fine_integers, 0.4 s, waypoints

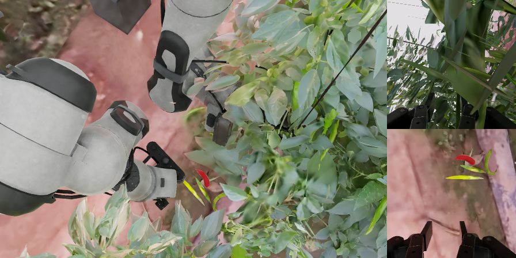R 396 -177 140, 7 8 -99, 97 -22 5, 43. L 631 84 404, 100 2 10, 10 -18 -98, 40. Camera 566 -231 1431, -13 19 -97, 82 57 0
39632,-17724,13958,-24317,-19522,-1549,4312,63089,8351,40437,-12697,10394,-13749,3983

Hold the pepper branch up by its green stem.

39550,-17795,13943,-24316,-19522,-1528,4329,66793,7568,39417,-12527,10507,-13891,3640
